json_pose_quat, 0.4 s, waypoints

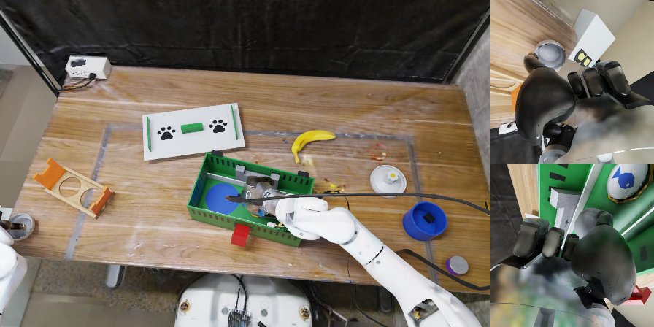R 496 -38 67, 42 -26 -87, -51 -86 2, 61, tips -34 -127 242, -33 -201 243, -7 -144 142, 13 -146 137, 32 -150 128. L 378 671 77, 1 -1 -100, 26 96 0, 90, tips -45 120 233, -47 225 233, -12 153 144, 5 159 133, 24 162 123. Camera 111 -8 1038, 46 2 -89, 5 -100 0
{"right": {"position": [0.496, -0.038, 0.067], "rotation": [0.075, 0.933, -0.255, 0.244], "gripper": 0.061, "thumb": [-0.034, -0.127, 0.242], "index": [-0.033, -0.201, 0.243], "middle": [-0.007, -0.144, 0.142], "ring": [0.013, -0.146, 0.137], "little": [0.032, -0.150, 0.128]}, "left": {"position": [0.378, 0.671, 0.077], "rotation": [0.005, 0.134, 0.991, -0.002], "gripper": 0.090, "thumb": [-0.045, 0.120, 0.233], "index": [-0.047, 0.225, 0.233], "middle": [-0.012, 0.153, 0.144], "ring": [0.005, 0.159, 0.133], "little": [0.024, 0.162, 0.123]}}

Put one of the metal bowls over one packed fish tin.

{"right": {"rotation": [0.075, 0.932, -0.256, 0.244], "gripper": 0.016, "index": [-0.032, -0.201, 0.243]}, "left": {"position": [0.378, 0.671, 0.075], "rotation": [0.003, 0.135, 0.991, -0.002], "gripper": 0.093}}
